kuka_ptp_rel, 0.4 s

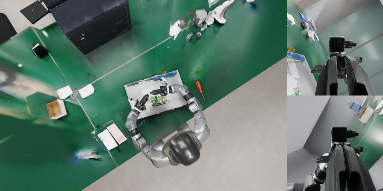R joints -44 -29 12 37 74 46 57, 347 -40 162, 36 91 21, 51 0 -86, 1. L joints -43 23 -10 31 -72 45 -48, 351 -3 162, 36 -91 22, -51 1 86, 10. Camera 269 75 1338, 8 -5 -100, -55 -84 0

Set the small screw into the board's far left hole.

R: PTP_REL {A1 0.00, A2 -0.01, A3 0.02, A4 -0.05, A5 0.02, A6 -0.03, A7 -0.03}
R: GRIP(0.0)
L: PTP_REL {A1 0.58, A2 -0.34, A3 0.21, A4 -0.84, A5 -0.71, A6 -0.20, A7 1.29}
L: GRIP(9.1)
